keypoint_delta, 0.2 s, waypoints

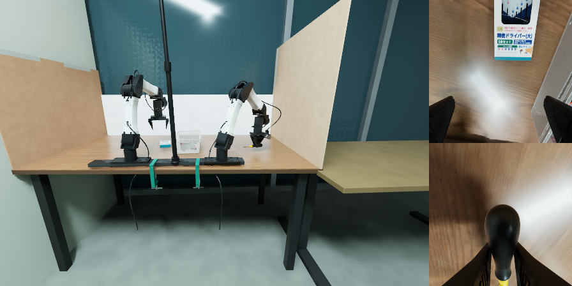R 285 326 1133, -5 100 -6, 31 -4 -95, 23. L -395 218 1216, -2 100 6, 97 0 26, 91. Camera 369, 0 26 97, 100 0 0

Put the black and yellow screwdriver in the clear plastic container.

R502481502518499489504502533 L500500500504500501496500499
